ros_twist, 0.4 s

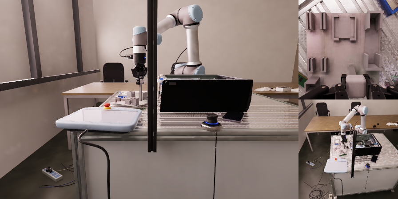R 441 -332 137, 0 1 -100, -82 57 0, 32. Camera 1559 -277 255, -98 0 -20, 0 100 0

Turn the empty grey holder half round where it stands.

twist: {linear: {x: 0.033, y: -0.011, z: 0.000}, angular: {x: 0.00, y: 0.00, z: -0.73}}
gripper: {position: 0.000}
